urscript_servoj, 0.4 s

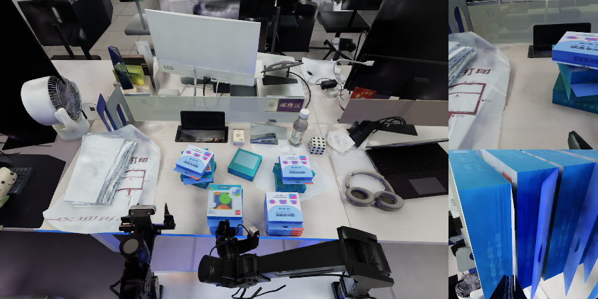R joints 87 105 64 -16 65 151, 184 79 130, 91 17 -39, -40 4 -92, 2. L joints 4 1 1 -6 0 5, 244 313 142, 99 5 -15, 4 -100 -7, 88. Camera -99 62 858, 63 1 -77, -1 -100 -2
servoj([1.5172, 1.8355, 1.1191, -0.2788, 1.1271, 2.6298]) # right
rq_move(249) # right
servoj([0.0638, 0.0236, 0.0101, -0.1005, 0.0028, 0.0804]) # left
rq_move(0) # left

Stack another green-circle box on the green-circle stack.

servoj([1.5165, 1.8395, 1.1197, -0.3019, 1.1517, 2.6412]) # right
rq_move(255) # right
